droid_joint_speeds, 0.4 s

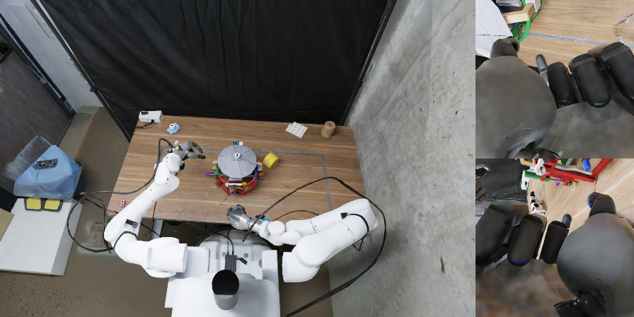R joints 32 -60 -151 -145 -118 -19 30, 318 8 142, 91 8 -41, 2 -99 -14, 35, tips -74 -141 230, -71 -186 231, -31 -138 134, -12 -143 127, 7 -146 125. L joints 36 57 18 -134 2 64 -31, 554 197 262, 3 -56 -83, 84 46 -29, 31, tips -53 150 220, -52 191 221, -18 147 127, 0 153 117, 17 159 112. Camera -125 -11 1378, 51 2 -86, 5 -100 1

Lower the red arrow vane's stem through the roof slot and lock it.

[-0.52, 0.07, -0.07, 0.49, -1.00, -0.31, 0.04, 0.64, 0.000, 0.000, 0.000, 0.000, 0.000, 0.000, 0.000, 0.000, 0.000, 0.000, 0.000, 0.000, 0.000, 0.000, 0.000, 0.00, 0.00, 0.00, 0.00, 0.00, 0.00, 0.00, 0.65, 0.000, 0.000, 0.000, 0.000, 0.000, 0.000, 0.000, 0.000, 0.000, 0.000, 0.000, 0.000, 0.000, 0.000, 0.000]
